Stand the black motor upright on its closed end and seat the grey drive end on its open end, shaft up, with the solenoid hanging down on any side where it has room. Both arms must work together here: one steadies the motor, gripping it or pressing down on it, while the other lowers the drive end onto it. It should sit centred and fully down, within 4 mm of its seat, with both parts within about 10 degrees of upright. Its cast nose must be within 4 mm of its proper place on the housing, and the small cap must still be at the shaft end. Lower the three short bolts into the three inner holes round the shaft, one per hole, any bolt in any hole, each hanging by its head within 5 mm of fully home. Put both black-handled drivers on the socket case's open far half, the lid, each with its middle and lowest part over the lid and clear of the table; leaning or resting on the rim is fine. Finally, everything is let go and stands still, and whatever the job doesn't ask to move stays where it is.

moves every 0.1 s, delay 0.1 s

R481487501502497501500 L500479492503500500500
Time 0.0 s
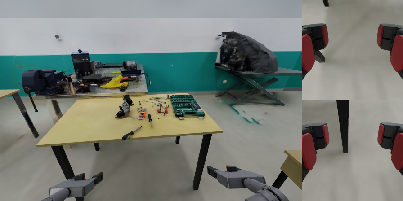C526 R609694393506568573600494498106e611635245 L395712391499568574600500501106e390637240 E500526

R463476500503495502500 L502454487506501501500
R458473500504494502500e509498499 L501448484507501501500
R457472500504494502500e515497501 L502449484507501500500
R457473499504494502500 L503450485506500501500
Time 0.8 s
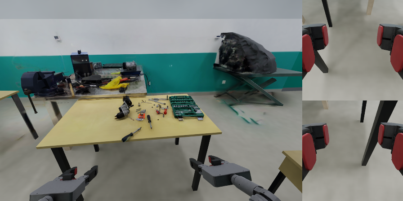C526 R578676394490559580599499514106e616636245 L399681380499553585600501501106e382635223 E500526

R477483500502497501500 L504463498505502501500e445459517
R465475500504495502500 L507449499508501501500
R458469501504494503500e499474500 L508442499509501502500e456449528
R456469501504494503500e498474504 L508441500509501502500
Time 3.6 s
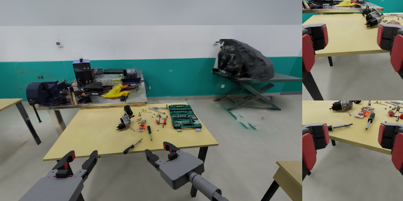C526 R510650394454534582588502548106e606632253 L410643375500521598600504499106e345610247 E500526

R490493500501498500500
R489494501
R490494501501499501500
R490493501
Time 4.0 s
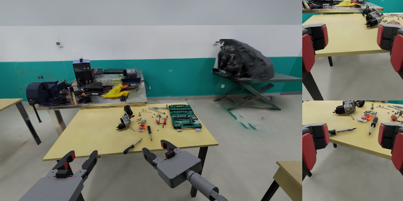C526 R506647394453533582587501550106e605632256 L410643375500521598600504499106e345610247 E500526

R490493500500499501500
R491495500500498501500
R492495501
R493496501501499500500
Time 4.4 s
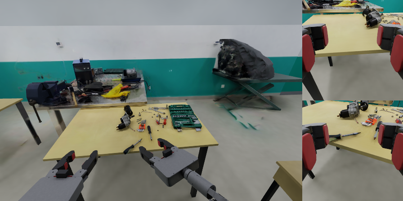C526 R502644394450531581586502552106e604631257 L410643375500521598600504499106e345610247 E500526

R494497500
R494497500
R494497501500499501500e503497507
R495497501e506496508
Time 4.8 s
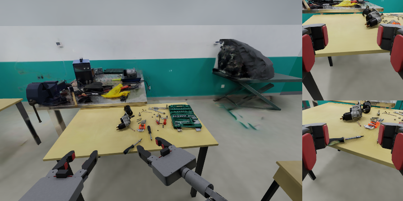C526 R498641394449530581585501553106e603631258 L410643375500521598600504499106e345610247 E500526

R496498500
R497498500
R497499500500500500500
R497499501
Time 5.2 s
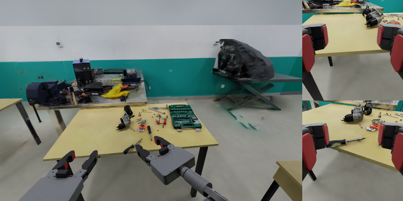C526 R497640394448529580584501554106e604630261 L410643375500521598600504499106e345610247 E500526

R497499501500499500500
R497499500e504497504
R497499500
R499500501
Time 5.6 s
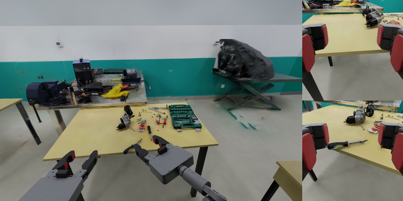C526 R494639394447529580583500555106e604630262 L410643375500521598600504499106e345610247 E500526

R498499500500500501500
R498499500
R498500501
R498500501e503497505
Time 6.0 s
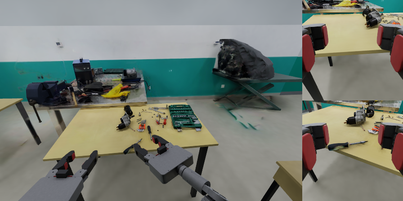C526 R494638394447528580583501555106e604629263 L410643375500521598600504499106e345610247 E500526

R498499500500500500500e505497505
R498499500
hold
hold
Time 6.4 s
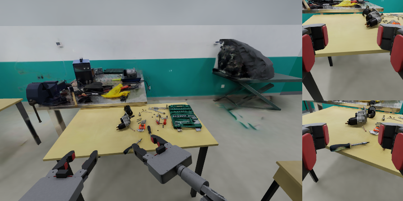C526 R492637394446528580583501556106e604629264 L410643375500521598600504499106e345610247 E500526

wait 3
L498501500e500500499
L490503501499499503500e499499499
L481506503498497507500e498498498
L471510505497497510500e496496496
L461513505496496512500e492491495
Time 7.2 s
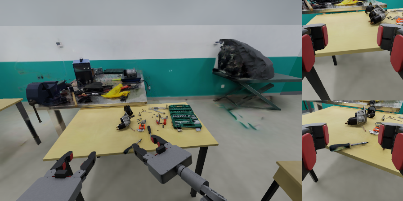C526 R492638394447528580583501556106e604629264 L405645375497523597599511501106e344609247 E500526

L452512506495495515500e491490497
L445514505494495518500e489487497
L438514503493495519500e488485495
L431510503492494521500e487483496
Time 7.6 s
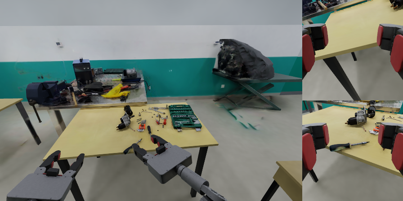C526 R492638394447528580583501556106e604629264 L383650378484528595594535506106e340604246 E500526

L427508501491494522500e488482497
L423503499490494523500e487479496
L421499496488494524500e487478498
L420494494487494523500e488476498
